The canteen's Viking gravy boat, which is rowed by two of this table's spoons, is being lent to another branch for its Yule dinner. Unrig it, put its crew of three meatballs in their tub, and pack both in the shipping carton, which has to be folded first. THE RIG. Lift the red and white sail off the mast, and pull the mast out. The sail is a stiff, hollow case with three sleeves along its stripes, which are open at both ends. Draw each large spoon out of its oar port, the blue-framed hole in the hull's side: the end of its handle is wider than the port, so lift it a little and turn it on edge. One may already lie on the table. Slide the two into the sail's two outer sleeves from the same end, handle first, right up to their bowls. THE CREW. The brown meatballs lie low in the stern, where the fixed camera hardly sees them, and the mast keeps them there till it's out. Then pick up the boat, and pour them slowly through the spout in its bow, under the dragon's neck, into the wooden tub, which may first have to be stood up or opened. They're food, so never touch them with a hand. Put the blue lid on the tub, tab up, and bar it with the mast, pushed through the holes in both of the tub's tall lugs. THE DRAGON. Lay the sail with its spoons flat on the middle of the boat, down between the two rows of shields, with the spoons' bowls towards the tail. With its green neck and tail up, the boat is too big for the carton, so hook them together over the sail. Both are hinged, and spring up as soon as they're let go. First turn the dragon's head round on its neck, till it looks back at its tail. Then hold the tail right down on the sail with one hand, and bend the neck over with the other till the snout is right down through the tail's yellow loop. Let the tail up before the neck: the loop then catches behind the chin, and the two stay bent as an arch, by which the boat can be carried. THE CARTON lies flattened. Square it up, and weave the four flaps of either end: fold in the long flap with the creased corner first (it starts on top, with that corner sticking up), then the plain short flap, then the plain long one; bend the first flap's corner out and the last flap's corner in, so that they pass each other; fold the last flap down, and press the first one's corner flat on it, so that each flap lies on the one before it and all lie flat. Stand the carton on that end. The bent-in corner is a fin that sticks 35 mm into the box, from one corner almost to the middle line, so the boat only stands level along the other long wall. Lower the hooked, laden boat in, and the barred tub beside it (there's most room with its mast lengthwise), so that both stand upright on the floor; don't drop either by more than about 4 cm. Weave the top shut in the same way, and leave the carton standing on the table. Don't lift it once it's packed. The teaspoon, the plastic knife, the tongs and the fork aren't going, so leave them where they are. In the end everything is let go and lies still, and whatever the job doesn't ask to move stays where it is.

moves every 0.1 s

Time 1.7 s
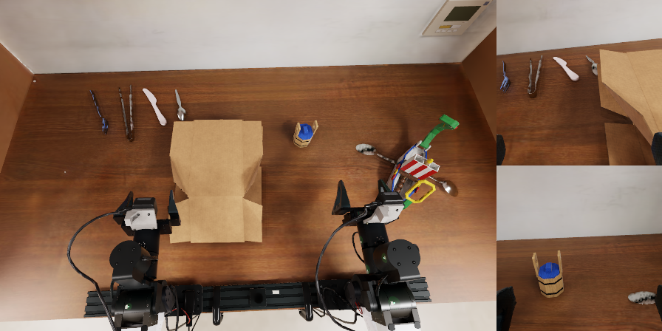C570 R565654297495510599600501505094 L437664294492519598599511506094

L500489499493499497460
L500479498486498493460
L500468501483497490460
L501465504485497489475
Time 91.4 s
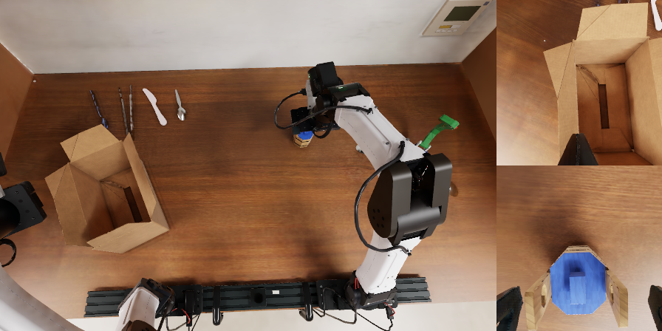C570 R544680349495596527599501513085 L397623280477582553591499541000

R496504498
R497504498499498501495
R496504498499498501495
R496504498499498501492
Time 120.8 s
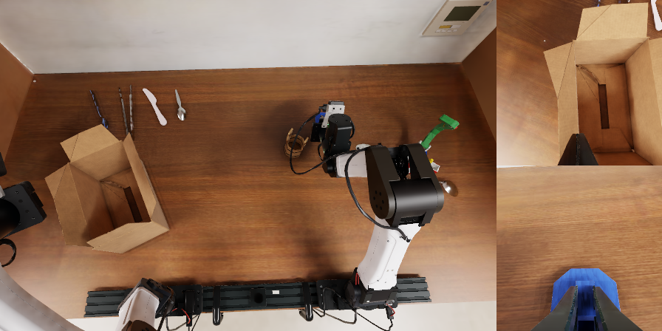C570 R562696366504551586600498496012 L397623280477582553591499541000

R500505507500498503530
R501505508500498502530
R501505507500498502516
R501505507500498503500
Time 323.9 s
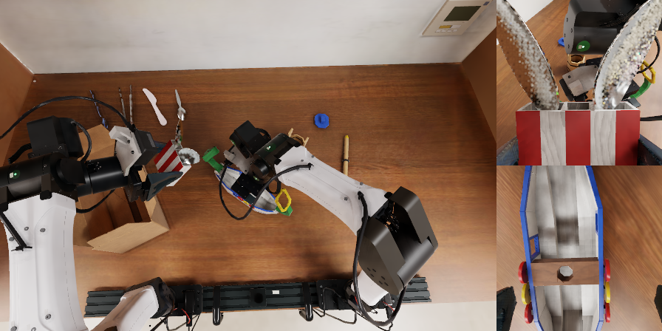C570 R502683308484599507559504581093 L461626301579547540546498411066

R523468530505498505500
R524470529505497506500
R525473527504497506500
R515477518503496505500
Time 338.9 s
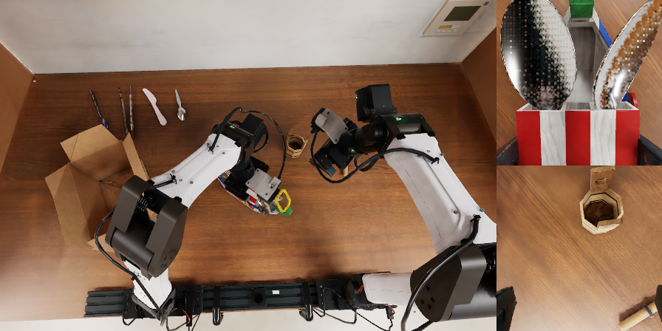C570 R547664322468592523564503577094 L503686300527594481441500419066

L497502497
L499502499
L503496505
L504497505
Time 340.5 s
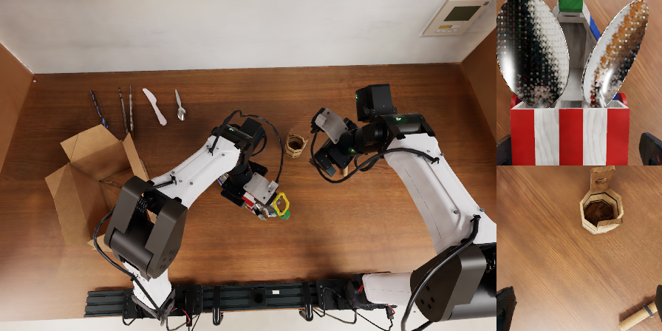C570 R547664322468592523564503577094 L501687298523595478441496419078

L506497508503500497500
L506497507502500498500
L506497507502500498500
L506497508503500497500
L506497508503500497500
L506497508503500497500
L506497507502500497500
L506497507502500498500
L506497507503500497500
L507497508503500497500
L506497507502500497500
L506497507502500498500
L506497507503500497500
L506497508503500497500
L506497507502500497500
L506497507502500498500
L506497507503500497500
L505488509504500498500
L503479509504500500500
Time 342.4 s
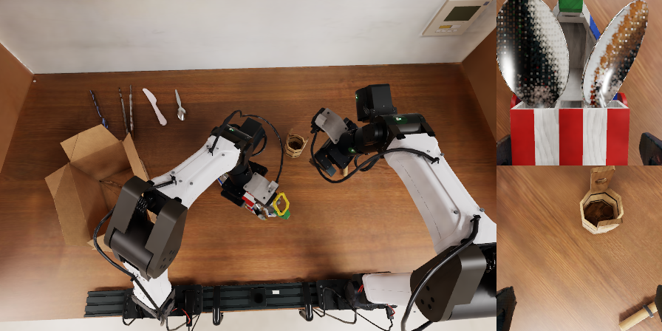C570 R547664322468592523564503577094 L500687297523595477441495420078

L498466515508500505500
L494455523514500508500
L499462525515500505500
L503471522514500501500
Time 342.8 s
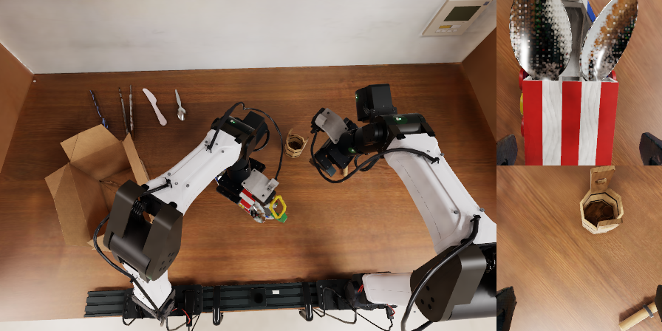C570 R547664322468592523564503577094 L496681299512597480441491420079

L507478518510500497500
L508480515508500496500
L510480514508500495500
L510481514508500494500
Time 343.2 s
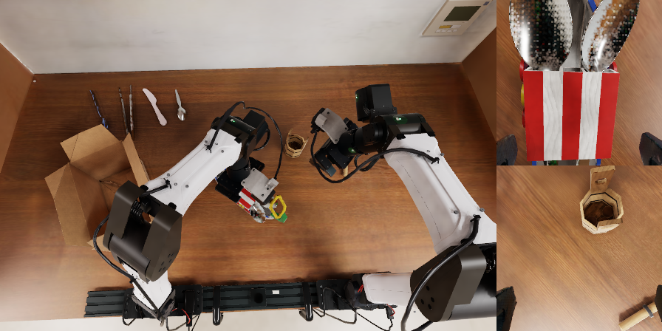C570 R547664322468592523564503577094 L496681299510598482441491420079

L511481514508500494500
L511481513507500494500
L511481513507500494500
L511481513507500494500
L511481513507500494500
L511481513507500494500
L509483511506500495500
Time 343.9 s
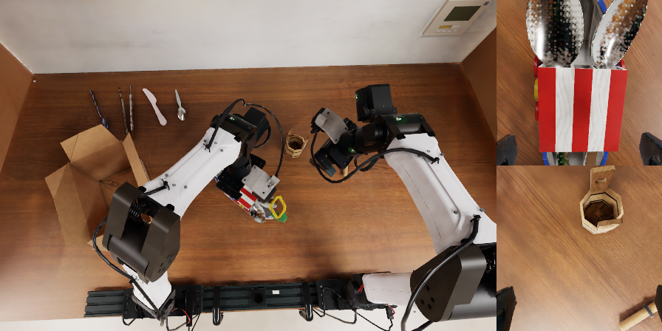C570 R547664322468592523564503577094 L497678301512598485441495420079

L507488507504500496500
L505494503502500497500
L504497501
L504498501
L503498501
L503498501
L503497501
L503498501
L504498501
L504498501
L503497501
L503498501
L496490508502498499494
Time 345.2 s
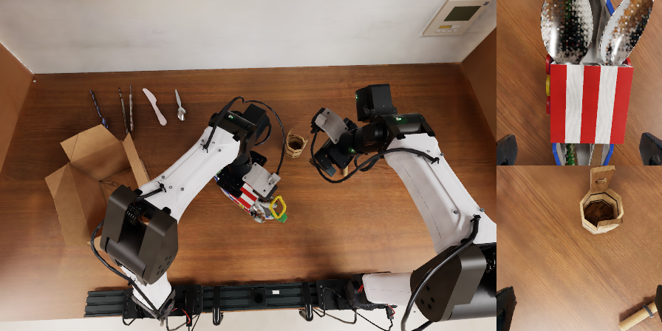C570 R547664322468592523564503577094 L497676302513598487441497420078

L488482514503497500494
L487477514507492503488
L486477513511487507488
L488478509513483510488
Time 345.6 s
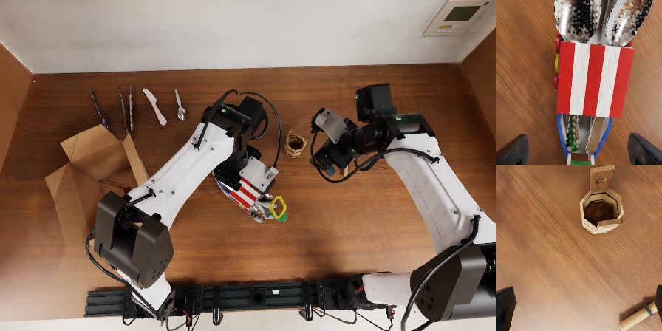C570 R547664322468592523564503577094 L494670305511599494447501415062

L490479507514480512488
L492480506515479513488
L491481506515478513490
L489480507516477513494
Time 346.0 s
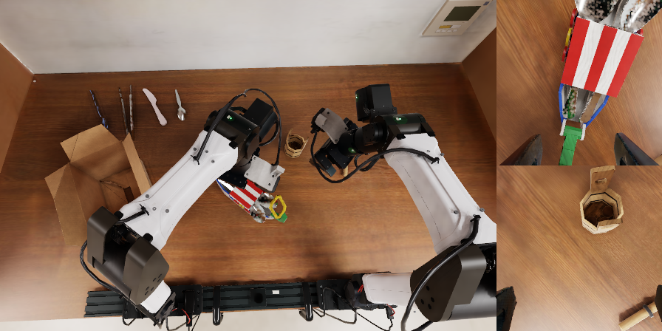C570 R547664322468592523564503577094 L493664306498600508462507408046

L489479508516476513500
L489479508517476512500
L490478509517476512500
L488479509517476511500
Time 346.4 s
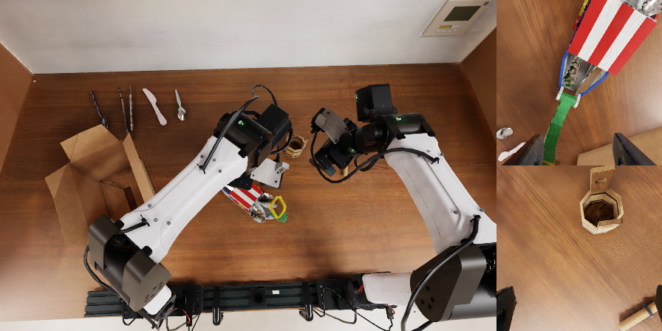C570 R547664322468592523564503577094 L490658306483597519480516403045

L490480511518476510500
L489486512517475509500
L490489513516474507500
L489494514515473505500
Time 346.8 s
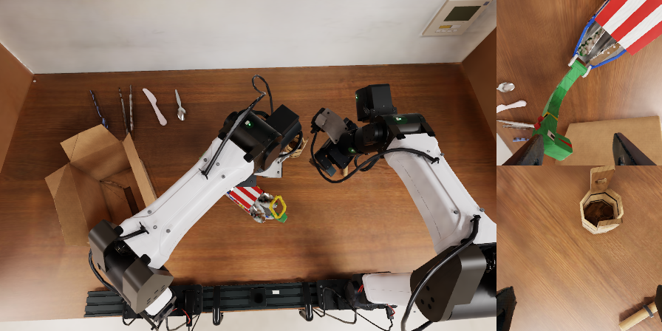C570 R547664322468592523564503577094 L487651307472592528501530405045

L490498514514473503500
L490500514513473500500
L490501514512473498500
L489503514512474497500
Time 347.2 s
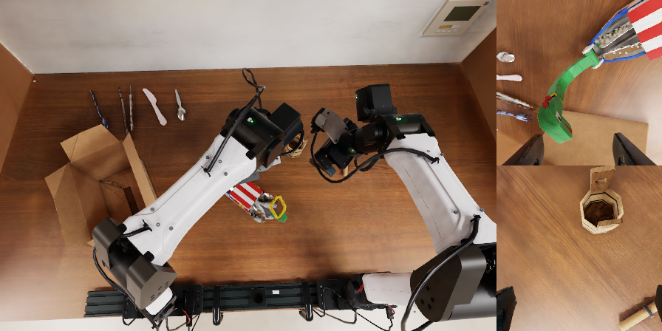C570 R547664322468592523564503577094 L485649309466589531525540412045

L488505515511473496500
L489506513508480498500
L490506512507482498500
L491506512507483498500
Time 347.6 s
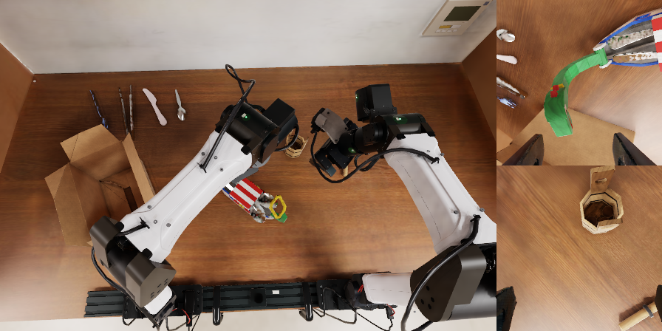C570 R547664322468592523564503577094 L482648311465588531543545422045

L491506512507483498500
L490505513508482497500
L491505513508482497500
L490505513508482497500
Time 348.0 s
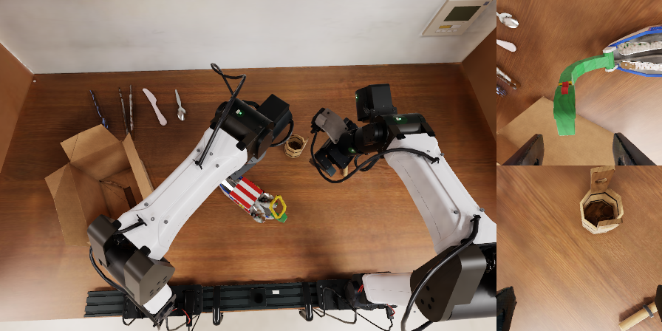C570 R547664322468592523564503577094 L480648313464588531557547433045

L492505511506487499500
L494505509504492500500
L496505507502495501500
L496505507501496502500
